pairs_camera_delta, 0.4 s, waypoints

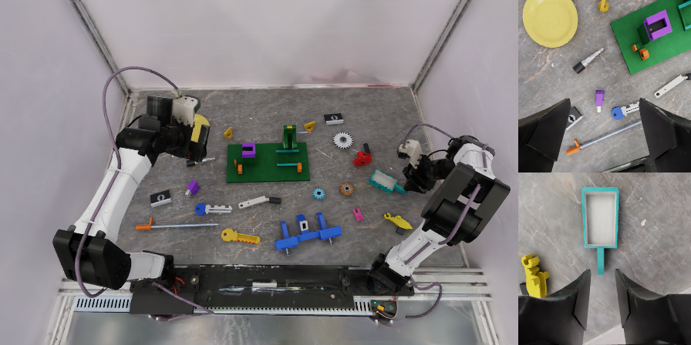R 468 31 987, -43 13 89, 56 -74 38, 32. L -197 -73 895, 28 -17 94, 92 32 -21, 87. Camera 962, -3 -48 -88

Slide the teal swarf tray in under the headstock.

R: position x=+0 y=+20 z=+25 rotation rx=+0.4 ry=-0.6 rz=+1.2 grip=-1 | L: position x=+0 y=+0 z=+0 rotation rx=+0.1 ry=+0.0 rz=+0.0
